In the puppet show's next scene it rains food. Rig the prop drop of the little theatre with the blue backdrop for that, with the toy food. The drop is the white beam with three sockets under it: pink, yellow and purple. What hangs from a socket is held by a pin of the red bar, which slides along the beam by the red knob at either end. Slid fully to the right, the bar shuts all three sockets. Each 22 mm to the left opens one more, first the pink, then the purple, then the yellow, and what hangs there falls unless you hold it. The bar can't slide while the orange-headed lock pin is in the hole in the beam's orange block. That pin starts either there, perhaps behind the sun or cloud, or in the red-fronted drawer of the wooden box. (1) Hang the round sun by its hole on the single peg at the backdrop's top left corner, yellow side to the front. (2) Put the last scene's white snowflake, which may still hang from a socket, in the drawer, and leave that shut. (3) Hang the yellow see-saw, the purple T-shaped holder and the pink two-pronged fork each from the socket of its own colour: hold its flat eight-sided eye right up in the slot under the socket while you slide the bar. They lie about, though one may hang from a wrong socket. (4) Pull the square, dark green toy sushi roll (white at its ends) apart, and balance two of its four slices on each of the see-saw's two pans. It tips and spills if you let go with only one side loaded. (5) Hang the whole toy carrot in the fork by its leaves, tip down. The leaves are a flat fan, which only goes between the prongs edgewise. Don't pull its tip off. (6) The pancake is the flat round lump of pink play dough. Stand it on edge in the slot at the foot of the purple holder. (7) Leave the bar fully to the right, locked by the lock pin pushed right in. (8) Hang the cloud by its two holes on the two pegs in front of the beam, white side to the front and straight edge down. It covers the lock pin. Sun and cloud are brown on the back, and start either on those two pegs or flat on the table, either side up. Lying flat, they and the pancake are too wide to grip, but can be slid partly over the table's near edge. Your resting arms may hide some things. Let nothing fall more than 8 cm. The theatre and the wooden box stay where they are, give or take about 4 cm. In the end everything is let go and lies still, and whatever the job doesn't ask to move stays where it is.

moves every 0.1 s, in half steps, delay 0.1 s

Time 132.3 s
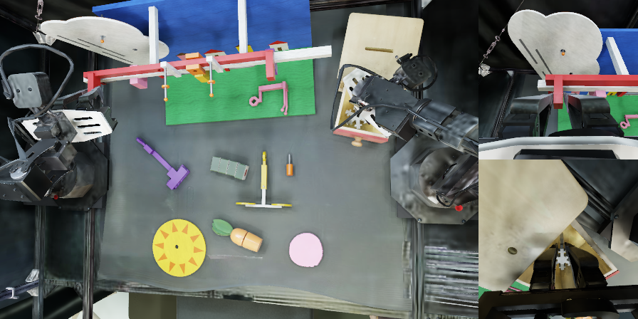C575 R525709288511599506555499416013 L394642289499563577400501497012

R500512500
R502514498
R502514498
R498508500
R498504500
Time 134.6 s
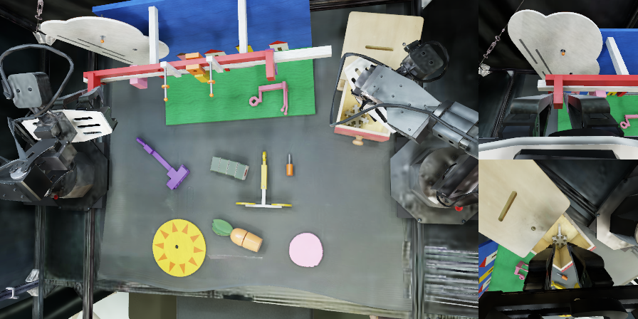C575 R524691288512599509556501417024 L394642289499563577400501497012

R483470473519484484500
R486484470517484484500
R488494470515484485500
R490498469515484483500
R487500454520480478493
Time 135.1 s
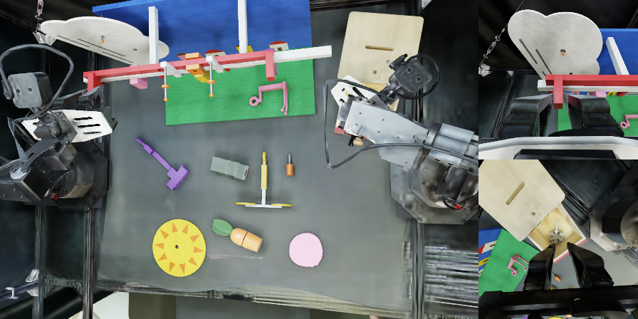C575 R521686281522595523565504424024 L394642289499563577400501497012

R483498442526476475493
R479500435530472474489
R477504435530472474493
R480516441532472474493
R479526445532474474500
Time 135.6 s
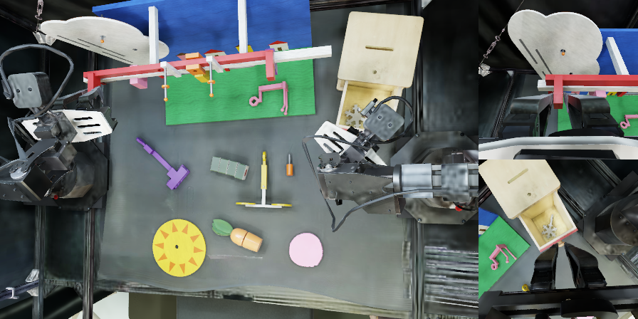C575 R518688268534582546578503437009 L394642289499563577400501497012

R487532464530474476492
R494534481528476476495
R503528504521484484500
R507522517514490489500
R508516523509496494500
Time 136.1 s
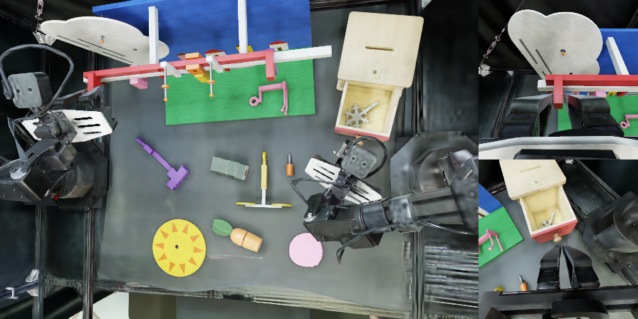C575 R516695263537568563586500449000 L394642289499563577400501497012

R506512519506496497500
R506508519
R505506517
R507506517
R507506517
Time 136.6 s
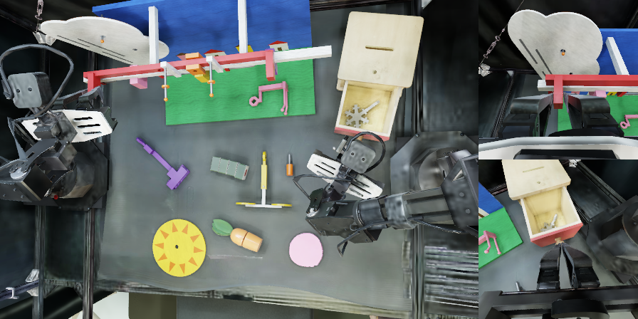C575 R517698267537566565587500451000 L394642289499563577400501497012

R507504515
R502500508
R499498504
hold
hold
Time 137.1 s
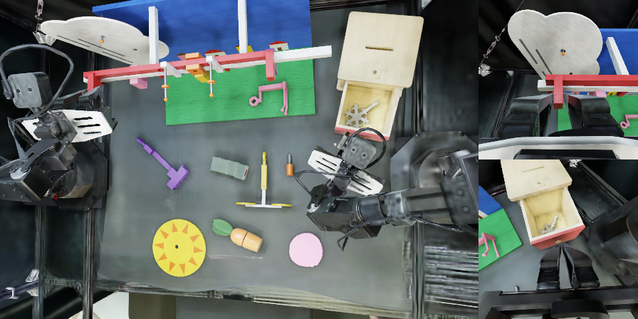C575 R518699269537566566587500451000 L394642289499563577400501497012

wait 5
R501498514
R503496528
R508498543500502502500
R514500552
R517502556
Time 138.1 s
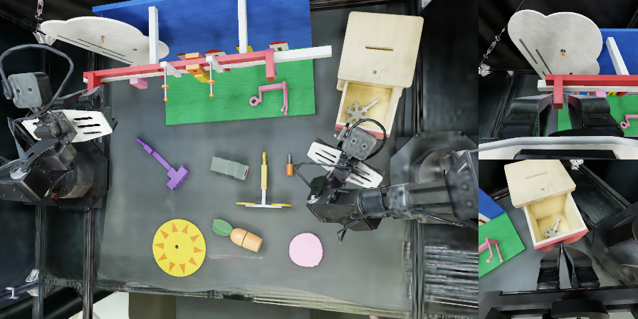C575 R518698274537566566587501451000 L394642289499563577400501497012

R519502557
R517502558500502498500
R517502556
R517502556
R516502554
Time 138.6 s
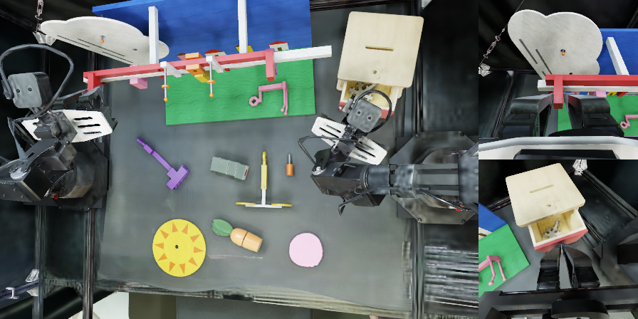C575 R520698287538566565586501449000 L394642289499563577400501497012

R513502536
R512502532
R510502529
R511502526
R511504524
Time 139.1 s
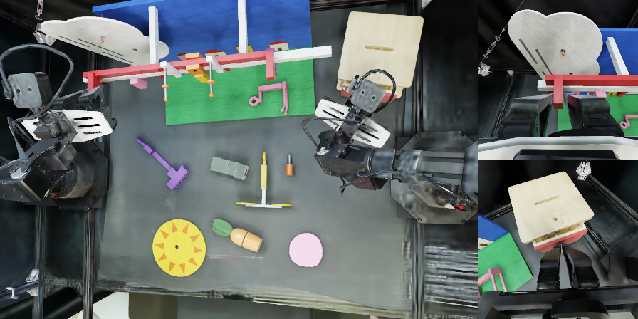C575 R522697294538566565586501449000 L394642289499563577400501497012

R510504520
R510502519
R508502511
R508502511
R507504513
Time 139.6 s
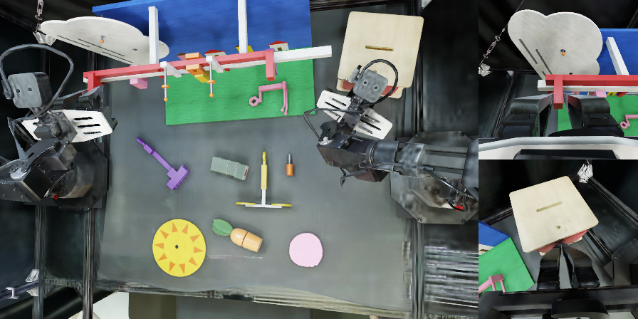C575 R523697298538566565586501449000 L394642289499563577400501497012

R509504515
R508504509
R509506504499500496500
R508506500
R508506500
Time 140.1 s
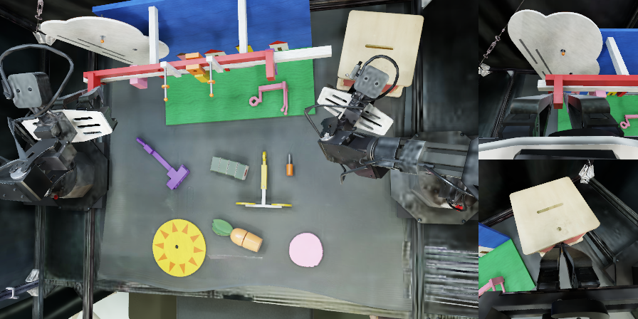C575 R523698300537566565586501449000 L394642289499563577400501497012

R508504500
R508504500
R508504500
R508504500
R508504500
R506502501
R502502502
hold
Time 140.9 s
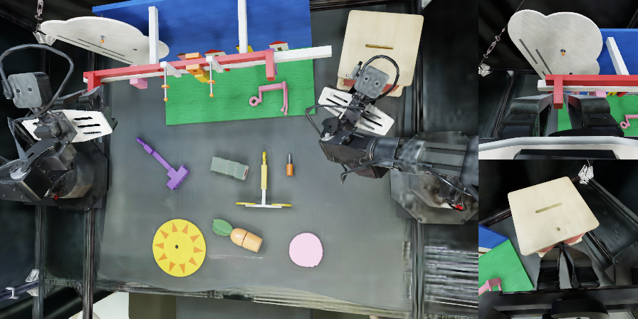C575 R524698300538565565586500449000 L394642289499563577400501497012

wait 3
R497494482
R490488461500502502500
R484486446498496500514
R474486440498492500505
R473488454495484493500
R476490468491476485500
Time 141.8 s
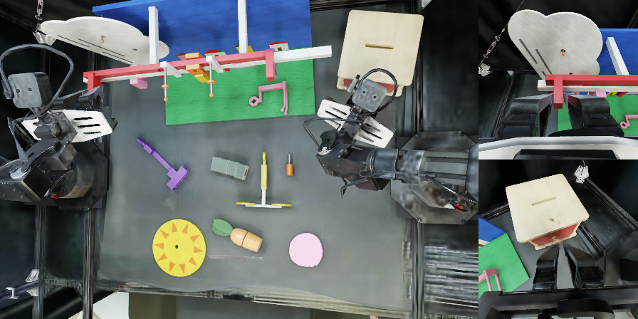C575 R523696292539565565587497451005 L394642289499563577400501497012

R476492482488468478506
R475494488487466476507
R472496491487464476507
R470496492487464474505
R468496492487464474505
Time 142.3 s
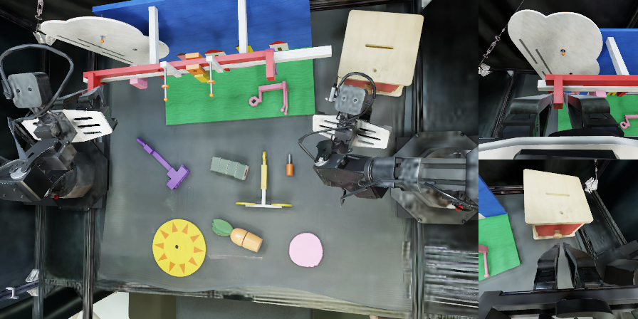C575 R519696290536564568593473476007 L394642289499563577400501497012

R466496492487462476500
R464496495487462476500
R462494493486464478500
R460494493488464478505
R460494495488464478505
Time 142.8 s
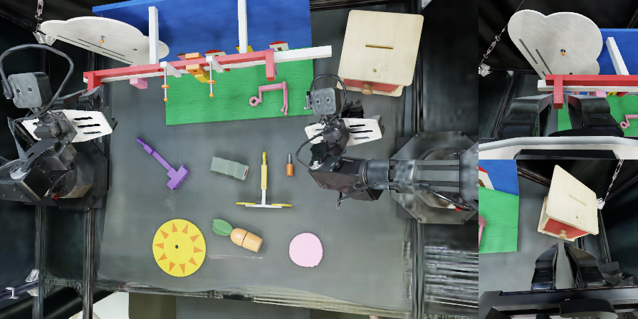C575 R515695290532564570589454502011 L394642289499563577400501497012

R460494493487464476506
R458494496488464478500
R458494494488464478500
R456494494488462478500
R458494494488464478505
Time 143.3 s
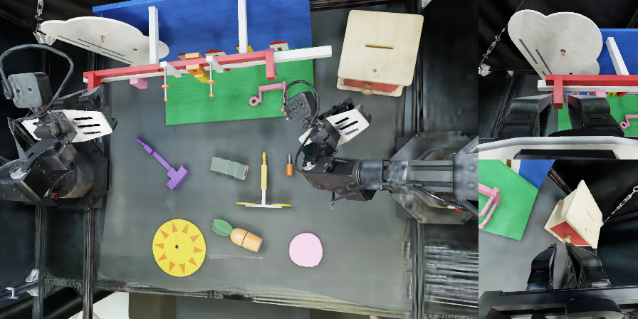C575 R509695290526565571570437532018 L394642289499563577400501497012

R458494494488464478505
R458494494488464480506
R460494493488464478500
R460492493488464478500
R460492493488464478500
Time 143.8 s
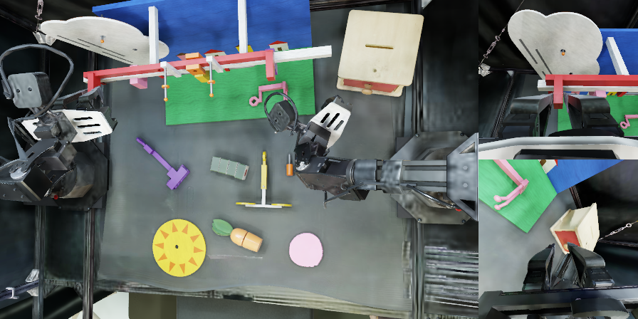C575 R504694290521567571546429553025 L394642289499563577400501497012

R460494495488466480505
R460494495488466480505
R462496495488466480506
R462494495488466480500
R464496495488466478500
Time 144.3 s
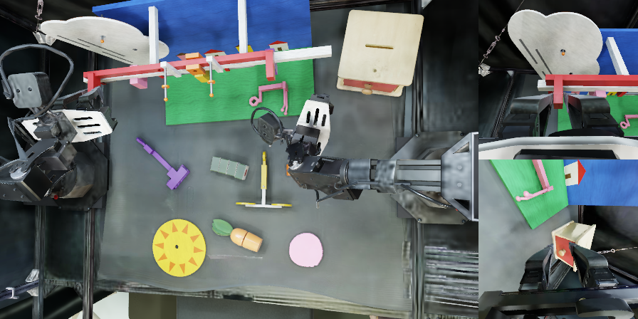C575 R498694290516569570514428568032 L394642289499563577400501497012

R464494493488466478500
R464494495488466480505
R462494493486466480505
R462494493486466480500
R462494493488466480500
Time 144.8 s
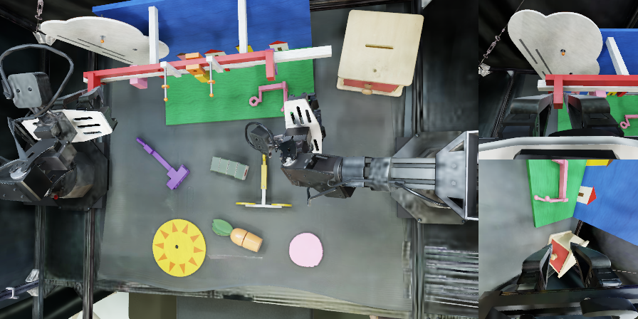C575 R492694290512573568476436573037 L394642289499563577400501497012

R462494493488466480500
R460492493488466480500
R460492493488466482500
R462492495488466482500
R462492493488464480500
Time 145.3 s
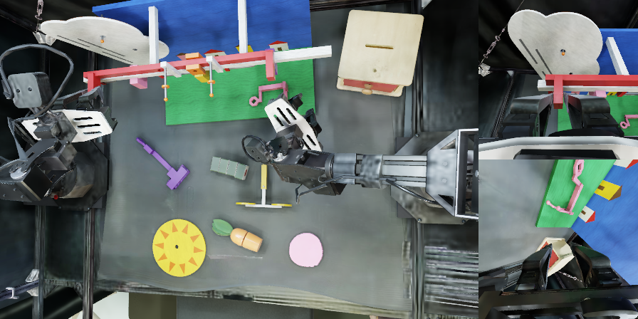C575 R487694290509576565444450566037 L394642289499563577400501497012

R462490493488464480500
R462492493488464482500
R462492493488466482500
R462492493488466482500
R462492493488464482500
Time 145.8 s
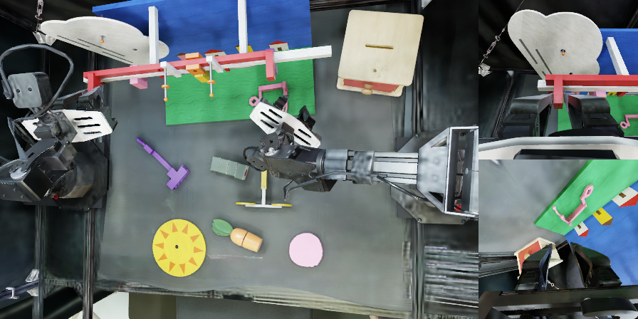C575 R482694290507579561421467552037 L394642289499563577400501497012

R466494492488464480500
R466492492490464481500
R468492494490464481500
R470494494488464482500
R473494495488466480500
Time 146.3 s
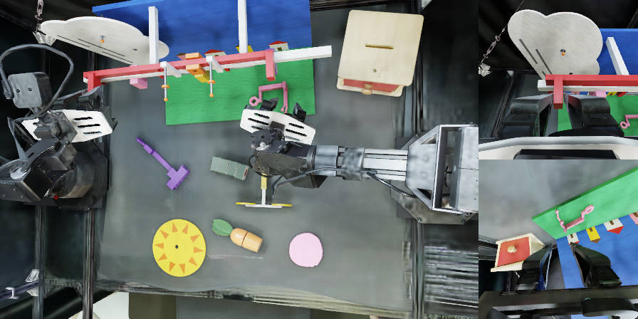C575 R478694290506582557404489526037 L394642289499563577400501497012

R473494495488464480500
R475494497490466481500
R479496496490466481500
R484504501491474487500
R488512502492482491500
